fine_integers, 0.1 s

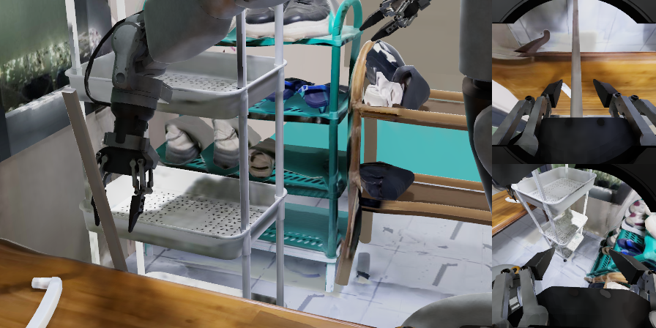R 292 -450 361, 74 30 -60, 38 -92 1, 98. L 594 186 174, 4 41 -91, -99 12 0, 61. Camera 72 1229 736, 26 -89 -37, -96 -28 0
29245,-45046,36144,-26184,-5240,-13116,9840,59444,18558,17435,-18584,20897,4081,6114

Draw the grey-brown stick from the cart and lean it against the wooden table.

29245,-45046,36144,-26184,-5240,-13116,9840,59269,16699,22061,-18495,20955,4094,7888
